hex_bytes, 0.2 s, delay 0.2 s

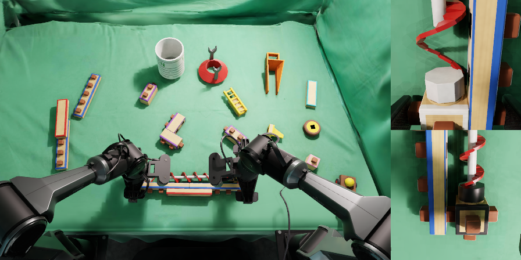R 135 779 185, 1 100 1, 1 -1 100, 99. L -149 831 188, 0 100 0, -1 0 -100, 69. Camera 851, 1 92 38, 100 -1 0

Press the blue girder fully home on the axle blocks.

800800800800800800004800800800800800800B6B
